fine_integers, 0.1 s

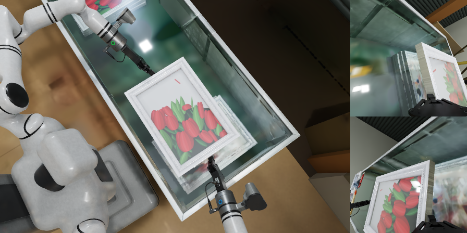R 388 -186 21, 30 77 -57, 18 -63 -76, 0. L 389 187 20, 30 -77 -57, -19 -63 75, 0. Camera 254 -167 919, 12 19 -97, 83 -55 0
38840,-18577,2101,-22086,-331,-4419,0,38931,18743,1977,22109,-451,4481,0

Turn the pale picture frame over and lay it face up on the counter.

38340,-16808,2732,-22515,-733,-4309,0,38486,16947,2597,22461,-996,4409,0
